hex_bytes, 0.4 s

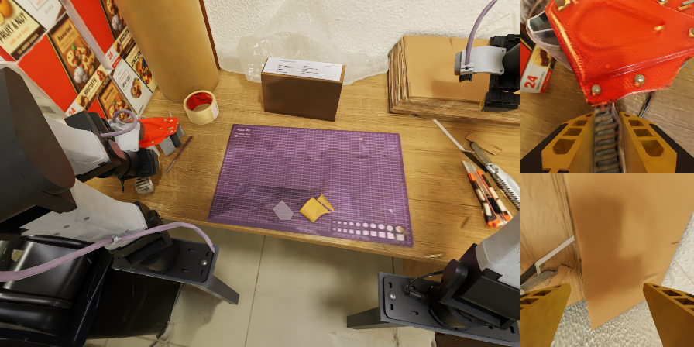R 469 453 483, 8 90 42, 19 -43 88, 94. L -350 546 378, -8 83 55, 100 3 9, 27. Camera 581, -8 85 52, 100 9 0

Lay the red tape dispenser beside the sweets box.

8008008008008008000007FE8067FE7FB7F27FDFFF
